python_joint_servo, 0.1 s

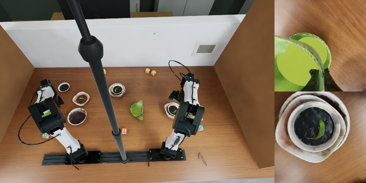R joints -20 96 77 -70 0 19, 282 -352 144, 0 0 -100, -63 -77 0, 100. L joints 29 105 75 -51 -14 -8, 299 468 92, 0 30 -96, 63 -74 -23, 6. Camera -175 -49 995, 55 -4 -83, -4 -100 2
right.servo_j([-0.351, 1.683, 1.340, -1.226, 0.000, 0.327])
right.gripper.move(0.100)
left.servo_j([0.513, 1.838, 1.313, -0.887, -0.253, -0.143])
left.gripper.move(0.006)

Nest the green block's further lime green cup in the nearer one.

left.servo_j([0.507, 1.843, 1.298, -0.864, -0.258, -0.140])
left.gripper.move(0.000)
